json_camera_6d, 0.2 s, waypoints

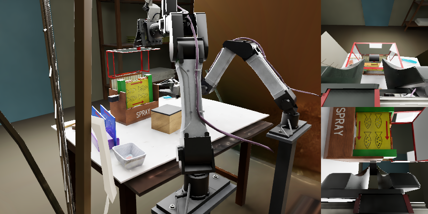R -18 -91 1281, -98 10 -18, -5 -96 -28, 22. L -83 -266 1102, -72 -5 69, 68 -23 70, 58. Camera 427, -1 -95 -31
{"right": {"position": [-0.018, -0.091, 1.281], "rotation": [0.198, 0.263, -0.944, -0.045, -0.960, -0.277], "gripper": 0.022}, "left": {"position": [-0.083, -0.266, 1.102], "rotation": [-0.122, -0.972, -0.201, 0.679, -0.230, 0.697], "gripper": 0.058}}

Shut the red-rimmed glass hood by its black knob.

{"right": {"position": [-0.017, -0.091, 1.283], "rotation": [0.189, 0.262, -0.947, -0.048, -0.960, -0.275], "gripper": 0.007}, "left": {"position": [-0.086, -0.267, 1.109], "rotation": [-0.122, -0.973, -0.198, 0.700, -0.225, 0.678], "gripper": 0.056}}
